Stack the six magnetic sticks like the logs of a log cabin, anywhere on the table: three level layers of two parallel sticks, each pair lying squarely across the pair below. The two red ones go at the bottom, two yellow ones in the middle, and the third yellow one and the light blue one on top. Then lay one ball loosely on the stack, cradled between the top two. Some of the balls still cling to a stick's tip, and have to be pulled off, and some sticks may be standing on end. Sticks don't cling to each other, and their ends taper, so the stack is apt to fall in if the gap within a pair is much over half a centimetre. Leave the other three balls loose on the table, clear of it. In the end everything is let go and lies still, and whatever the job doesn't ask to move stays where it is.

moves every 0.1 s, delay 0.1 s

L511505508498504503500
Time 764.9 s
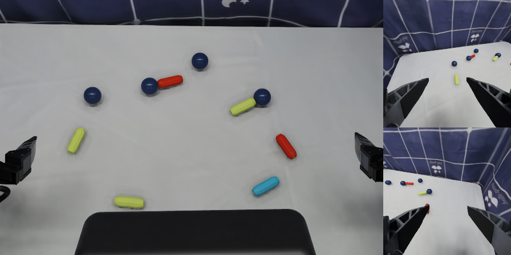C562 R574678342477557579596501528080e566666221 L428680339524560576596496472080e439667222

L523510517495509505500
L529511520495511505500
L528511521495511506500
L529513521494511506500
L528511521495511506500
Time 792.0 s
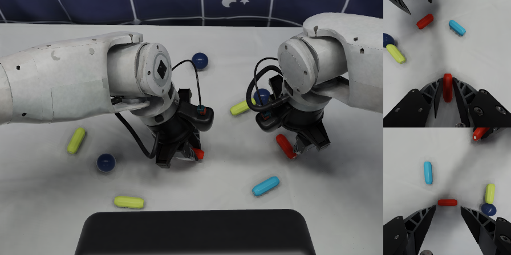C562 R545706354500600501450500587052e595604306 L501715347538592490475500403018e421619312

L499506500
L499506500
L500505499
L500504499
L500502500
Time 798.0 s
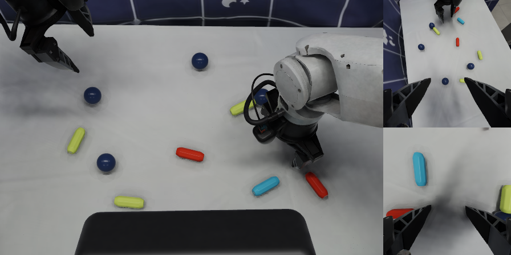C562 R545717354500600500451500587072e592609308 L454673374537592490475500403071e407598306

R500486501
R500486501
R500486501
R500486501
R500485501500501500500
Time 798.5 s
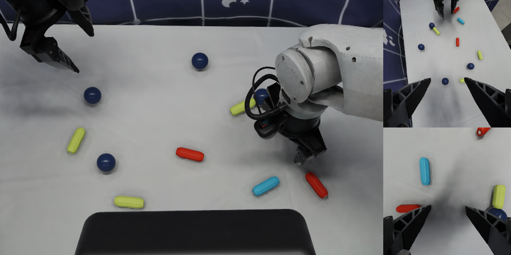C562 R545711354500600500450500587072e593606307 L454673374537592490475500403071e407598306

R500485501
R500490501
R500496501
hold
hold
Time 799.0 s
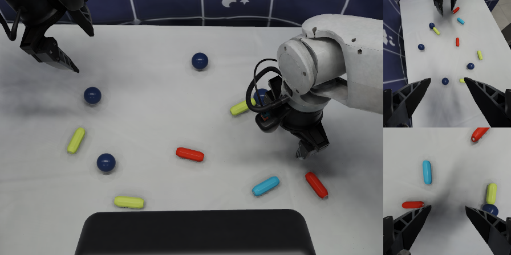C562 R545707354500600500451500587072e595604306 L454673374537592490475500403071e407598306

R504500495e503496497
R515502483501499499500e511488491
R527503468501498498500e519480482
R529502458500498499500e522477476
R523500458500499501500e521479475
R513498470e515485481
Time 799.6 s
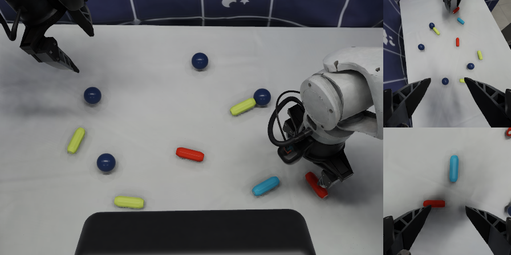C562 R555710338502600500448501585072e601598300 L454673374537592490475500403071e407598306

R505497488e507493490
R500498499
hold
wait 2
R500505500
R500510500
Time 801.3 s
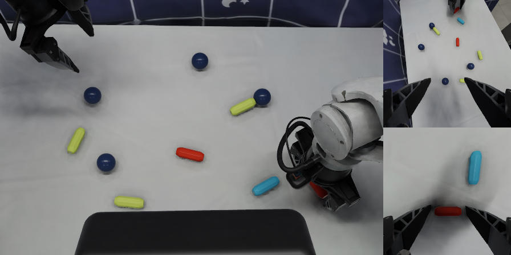C562 R557717334501600500448500586072e602598299 L454673374537592490475500403071e407598306

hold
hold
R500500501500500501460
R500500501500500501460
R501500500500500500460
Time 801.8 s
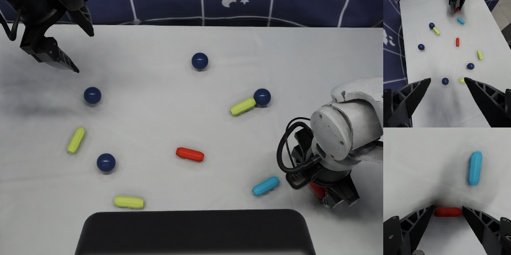C562 R557717335500600500448500585055e602599299 L454673374537592490475500403071e407598306

R501500500500500500460
R500500500500500500460
R500500499500500500460
R500493499
R500487500
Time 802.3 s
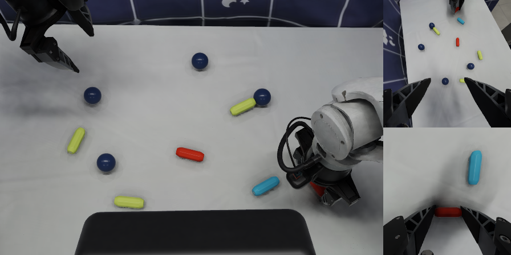C562 R557717335500600500448500585051e602598299 L454673374537592490475500403071e407598306

R500483502
R500482502
R500489501
R500495501
hold
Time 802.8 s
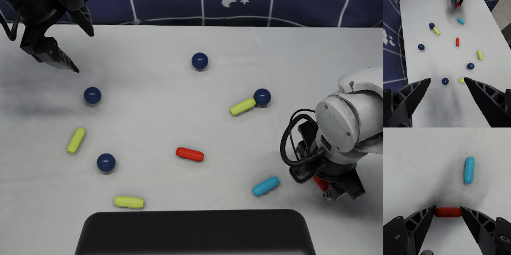C562 R557711335500600501448500585051e603596297 L454673374537592490475500403071e407598306

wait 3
R497500504500498500490e497500504
R487500517500491499490e487502516
R470501533501481498490e472505531
R450502541501473498490e457510541
R430503539500469499490e446515544
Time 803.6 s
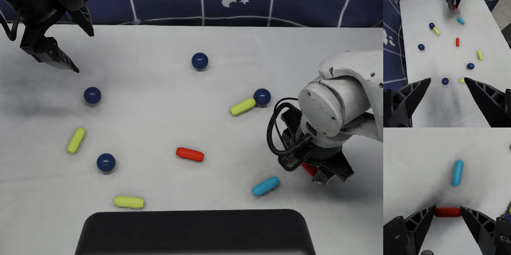C562 R549710343502600502434500575051e596597304 L454673374537592490475500403071e407598306

R415504533499467499490e437520542
R407504522498468500490e434524535
R409504510498472501490e438524526
R425504501499478502490e449520516
R450503497499486501490e467514508
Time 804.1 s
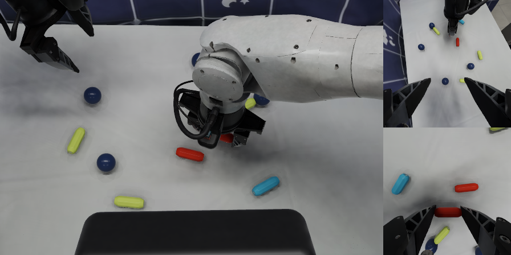C562 R509710355501600501406500533051e569605319 L454673374537592490475500403071e407598306

R478502497499494500490e485507503
R493502499
hold
hold
hold
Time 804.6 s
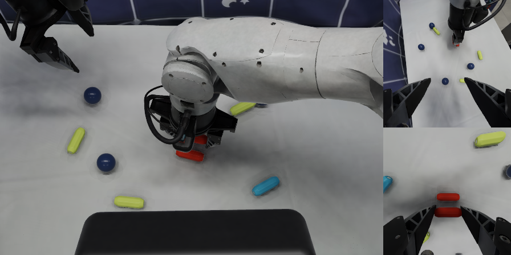C562 R501710354500600500403500525051e562608321 L454673374537592490475500403071e407598306

R499506499
R500510499
R500511499
R499509499
R499507499
R499506499
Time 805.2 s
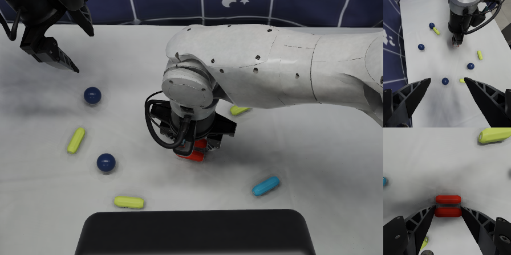C562 R501714354500600500403500525051e561610320 L454673374537592490475500403071e407598306

R500505500
R500505500
R500506500
R499505500
R499503500
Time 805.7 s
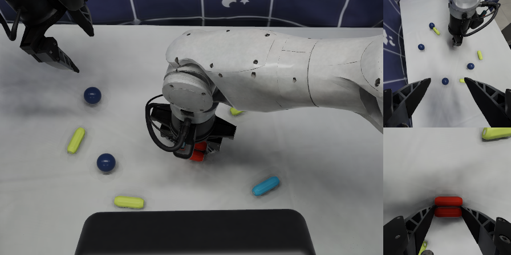C562 R501717354500600500403500525051e560612320 L454673374537592490475500403071e407598306

hold
hold
hold
R500500500500501500514
R500500500500501500514
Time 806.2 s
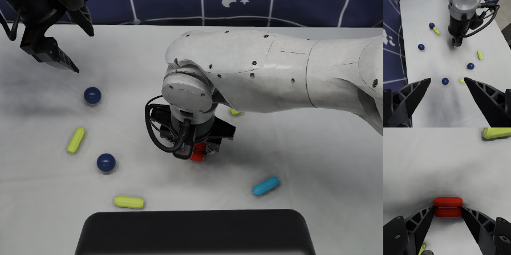C562 R501717354500600500403500525051e560612320 L454673374537592490475500403071e407598306

R500500500500500500513
hold
hold
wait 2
R500486500
R500472500
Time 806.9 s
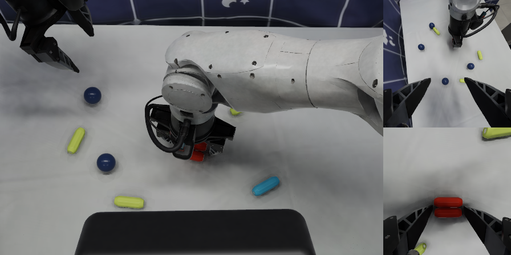C562 R501716354501600500403501525064e560611320 L454673374537592490475500403071e407598306

R512463514501504501500
R525462526500508502500
R535464533500514502500
R536466536500518502500
R536468535500519503500
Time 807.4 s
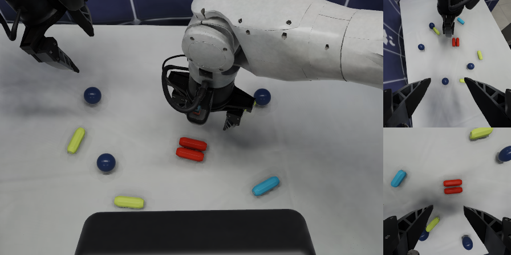C562 R509700362498600498407499537064e567604319 L454673374537592490475500403071e407598306

R536468535500518503500
R537469534499518503500
R535468534500519503500
R522480521500512502500
R508492508501504501500
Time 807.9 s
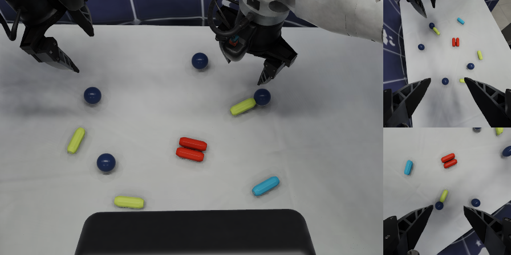C562 R525686378493600498423496564064e573600318 L454673374537592490475500403071e407598306

hold
hold
hold
hold
L502506496501504501500e500501500
L508521486503516504500e503503502
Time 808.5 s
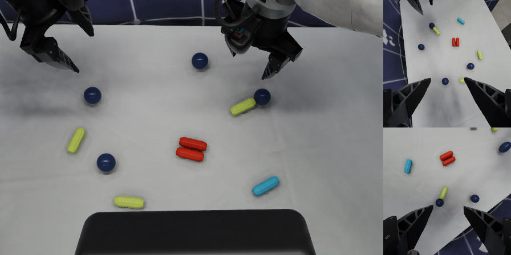C562 R526685379492600498424495565064e574599317 L454673374537592490474500403071e407599307

L517540469504531508500e507507505
L526553451503544509500e511510507
L530558436502554507500e512512508
L529556424499558503500e513513508
L525549417495557501500e513513507
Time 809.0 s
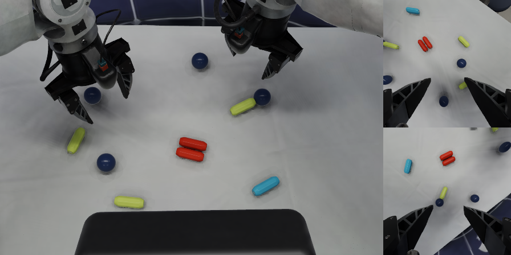C562 R526685379492600499424495565064e574599317 L464695355514597479418500443071e411602309

L518538419493551499500e512512506
L511527431492540498500e510509505
L504515455494524499500e506506503
L501506480497510500500e503503501
L501501494
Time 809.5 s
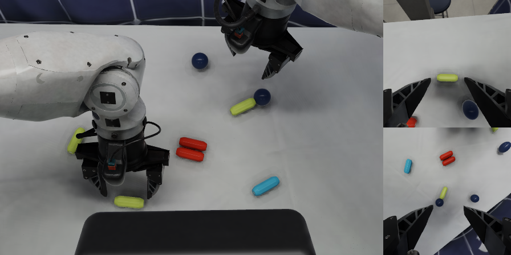C562 R526685379492600499424495565064e574599317 L472709325496594466400500509071e416607312

L500501498
L500501498
L500501498
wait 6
L500506500
L500511500
L499512500
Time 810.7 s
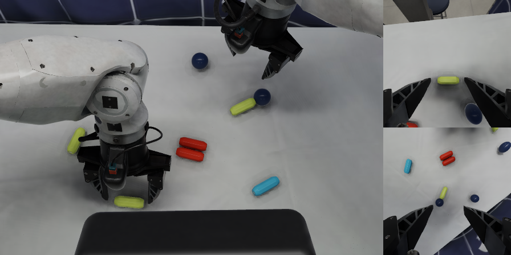C562 R526685379492600499424495565064e574599317 L472712324496594466401500511071e416608312

L499509500
L499507501
L500506501
L500506501
L500505501
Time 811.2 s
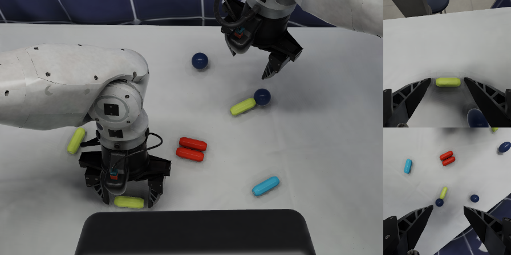C562 R526685379492600499424495565064e574599317 L472715324496594466401500511071e417610312

L499505501
L499505501
L499504501
L500502502
hold
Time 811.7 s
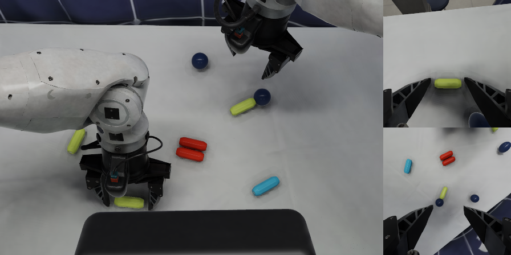C562 R526685379492600499424495565064e574599317 L472717324496594466401499510071e418611312

hold
hold
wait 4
L500499500500499500460
L500499500500499500460
L500500500500500500460
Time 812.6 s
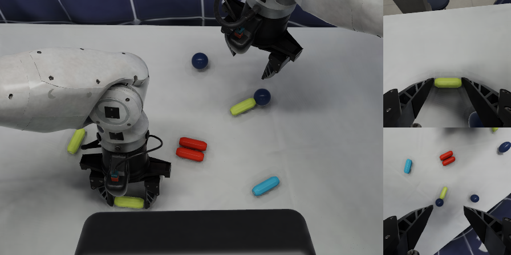C562 R526685379492600499424495565064e574599317 L472717324496594466400500510051e418611312

L500500500500500500460
L500500500500500500460
L500500500500500500460
L500493500
L500487500
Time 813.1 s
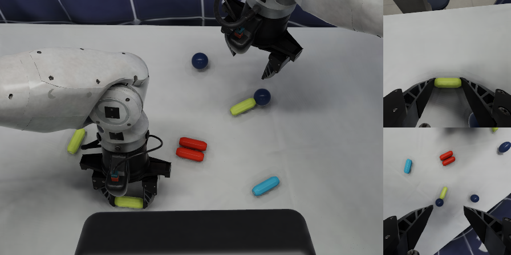C562 R526685379492600499424495565064e574599317 L472716324496594465400499510051e417611312

L500483501
L501483501
L501489502
L501496501
hold
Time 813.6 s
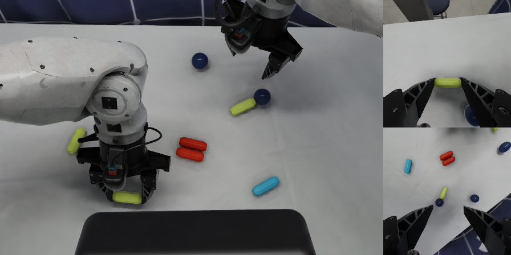C562 R526685379492600499424495565064e574599317 L472711324496594466400499510051e416608312

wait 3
L503499501500498499490e500500500
L511498501500493498490e501500501
L522498503499485497490e503499502
L531497506499478495490e505499503
L537496511500473495490e506499503
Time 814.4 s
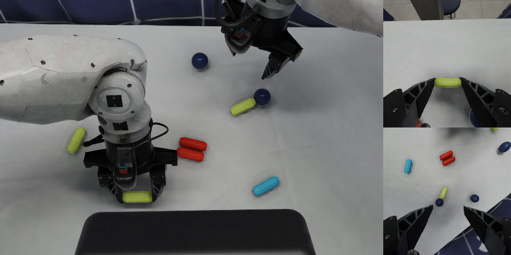C562 R526685379492600499424495565064e574599317 L478710324505593465400503494051e417607312

L539494516499470496490e507499503
L540493521499467496490e509499504
L537494526499465497490e508499504
L531495529499464499490e509499504
L524496531499465501490e509499504
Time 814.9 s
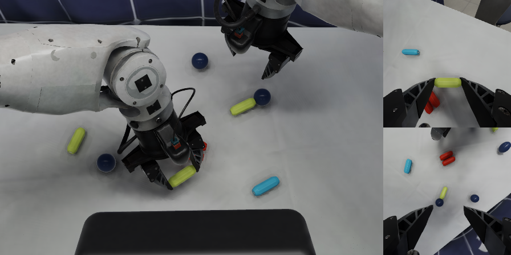C562 R526685379492600499424495565064e574599317 L497707334530592474422508438051e420607314

L516497530499468503490e509499503
L510498527498471504490e508499503
L506498522498474505490e508499503
L502499518498479505490e506499502
L500499512499486503490e505499502
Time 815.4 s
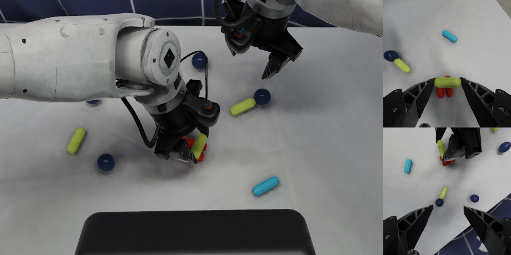C562 R526685379492600499424495565064e574599317 L503706347534593488465501406051e424607316

L499500508500492502490e502500501
L499501503500497501490e502500501
hold
hold
hold
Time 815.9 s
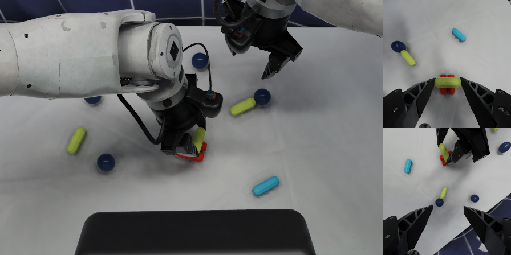C562 R526685379492600499424495565064e574599317 L503706350533594491475500403051e425607316

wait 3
L500505501
L500509501
L499511499
L499510498
L500508499
L500507499
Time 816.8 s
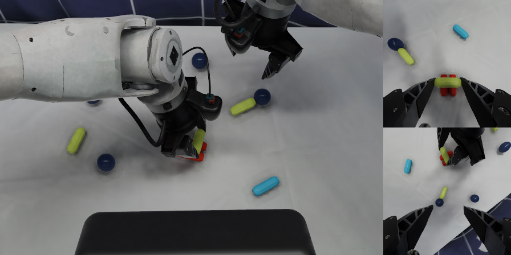C562 R526685379492600499424495565064e574599317 L503710350533594491475500403051e426609316

L500506499
L499506499
L500506499
L500506499
L500504499
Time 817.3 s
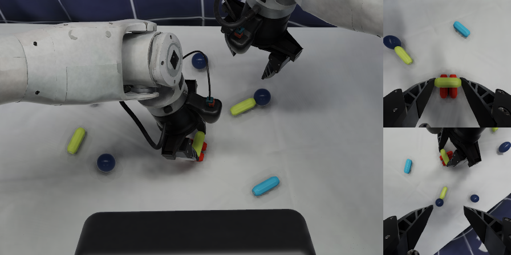C562 R526685380492600499424495565064e574599317 L503712350533594491475500403051e427610317

L499502499
hold
hold
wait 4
L500500499500500500521
L500500499500500500521
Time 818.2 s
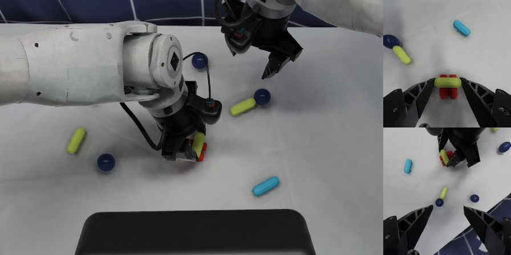C562 R526685380492600499424495565064e574599317 L503713350533594491475500403052e427610317

L500500499500500500519
hold
hold
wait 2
L500491501
L500483501
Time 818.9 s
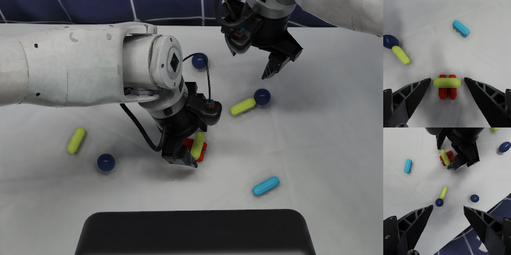C562 R526685380492600499424495565064e574599317 L502712349533594491475500403071e426609316

L501476501
L502475501
L502484501
L502494502
hold
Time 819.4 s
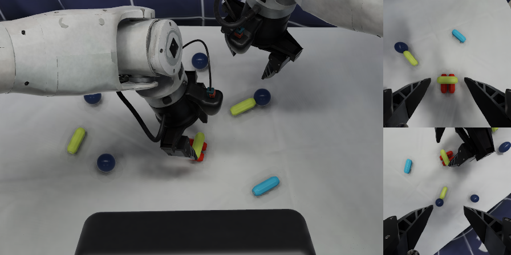C562 R526685380492600499424495565064e574599317 L502704350533594492475500403071e424605316

hold
L491499505e494501498
L465500516500500497500e476503490
L429502527501501496500e456505480
L396506526501501498500e445506469
L382508513500501501500e445506463
